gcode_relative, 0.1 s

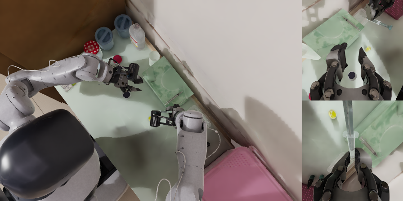R 460 -87 174, -1 41 -91, 66 69 30, 9. L 415 85 235, 51 -68 -52, -76 -65 10, 23. Camera 291 -147 1471, 10 12 -99, 78 -63 0

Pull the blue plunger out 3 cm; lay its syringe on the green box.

T1 G91 G1 X4.5 Y2.4 Z0.6 A-2.1 B-2.0 C2.5 S0.0
T2 G91 G1 X0.0 Y0.0 Z0.0 A0.0 B0.0 C0.0 S24.4
